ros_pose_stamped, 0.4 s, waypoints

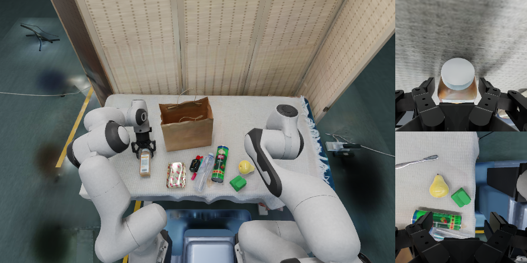R 326 -245 306, -4 3 -100, -100 2 4, 85. L 456 339 21, -65 -9 -75, 13 -99 0, 66. Camera -131 27 1205, 55 1 -84, 4 -100 1
right_pose: {position: {x: 0.3263, y: -0.2449, z: 0.3064}, orientation: {x: 0.699, y: -0.715, z: -0.023, w: 0.003}}
right_gripper: {position: 0.0850}
left_pose: {position: {x: 0.4560, y: 0.3394, z: 0.0209}, orientation: {x: 0.934, y: 0.062, z: -0.351, w: 0.022}}
left_gripper: {position: 0.0664}

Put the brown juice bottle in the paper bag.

left_pose: {position: {x: 0.4644, y: 0.3399, z: 0.0211}, orientation: {x: 0.904, y: 0.060, z: -0.422, w: 0.027}}
left_gripper: {position: 0.0263}
